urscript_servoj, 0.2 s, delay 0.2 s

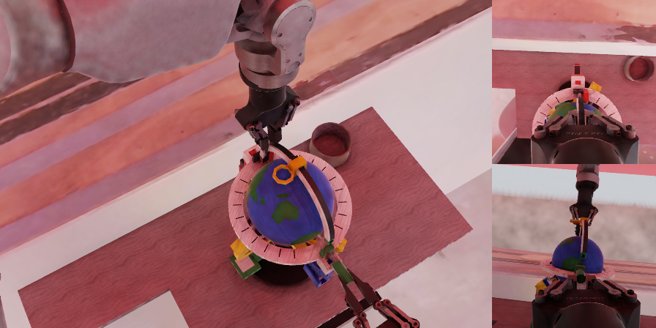R joints -34 14 -71 128 19 33 37, 324 -81 122, 74 67 3, 67 -74 11, 15. L joints 118 75 -66 -82 128 9 -66, 491 66 173, -8 -6 -100, 69 -73 -1, 12. Camera 99 29 882, 45 8 -89, 18 -98 0
servoj([-0.5969, 0.2430, -1.2463, 2.2293, 0.3317, 0.5809, 0.6406]) # right
rq_move(218) # right
servoj([2.0572, 1.3152, -1.1604, -1.4381, 2.2353, 0.1568, -1.1473]) # left
rq_move(225) # left

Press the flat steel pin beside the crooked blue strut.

servoj([-0.5968, 0.2434, -1.2467, 2.2284, 0.3316, 0.5809, 0.6405]) # right
rq_move(255) # right
servoj([2.0913, 1.2934, -1.1950, -1.4477, 2.2718, 0.1314, -1.1497]) # left
rq_move(255) # left
